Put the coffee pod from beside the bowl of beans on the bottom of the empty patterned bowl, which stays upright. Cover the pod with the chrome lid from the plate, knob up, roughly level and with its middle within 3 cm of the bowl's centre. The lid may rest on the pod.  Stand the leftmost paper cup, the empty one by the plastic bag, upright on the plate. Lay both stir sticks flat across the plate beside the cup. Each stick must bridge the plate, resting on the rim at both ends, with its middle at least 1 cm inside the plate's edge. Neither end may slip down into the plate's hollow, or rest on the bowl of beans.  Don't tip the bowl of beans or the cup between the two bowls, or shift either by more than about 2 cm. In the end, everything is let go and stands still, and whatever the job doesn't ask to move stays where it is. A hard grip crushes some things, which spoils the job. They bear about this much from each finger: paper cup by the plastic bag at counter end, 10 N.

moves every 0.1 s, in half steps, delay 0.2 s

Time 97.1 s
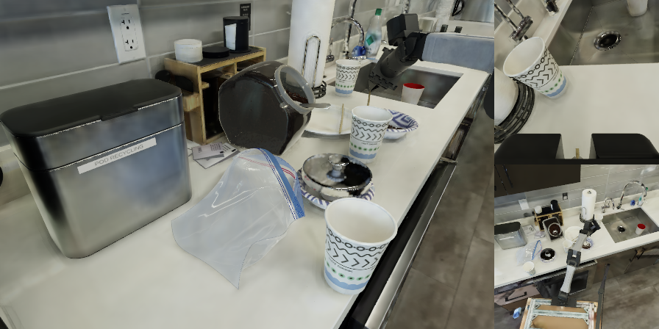C532 R593579481507553585585541468001

R455510500502492508500
R461510499500492507500
R462514497500492507500
R469514497498494506500
R478510498500494504500
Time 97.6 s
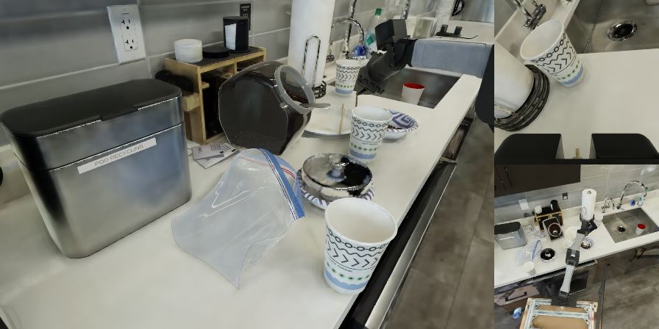C532 R585581481502552585585544472001

R484504499
R486502500
R487502499
R487502499
R488502500
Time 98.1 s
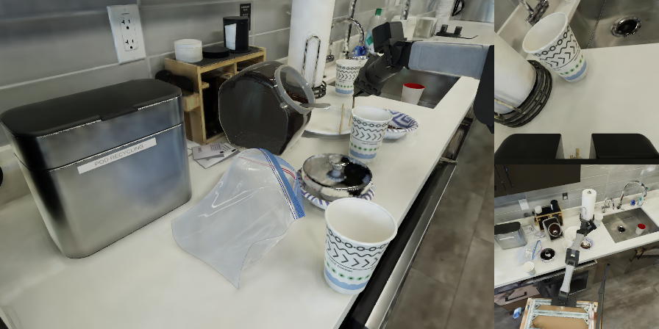C532 R583582481500552585585545473001

R489502498
R493502500
R496500500
hold
hold
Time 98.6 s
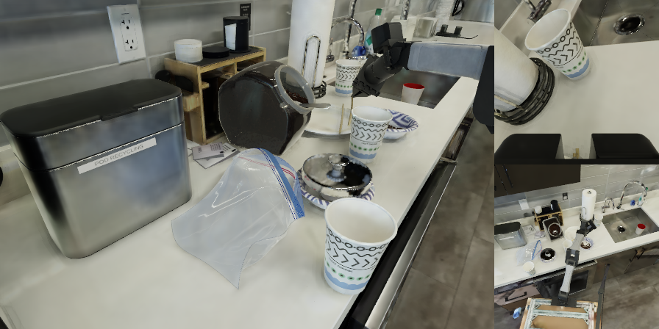C532 R582582481498552585585546474001

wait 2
R502508501499502497500
R502514501498502496500
R500518500497500493500
R500520500497500493500
R503514499498500492500
R504504500500502493500
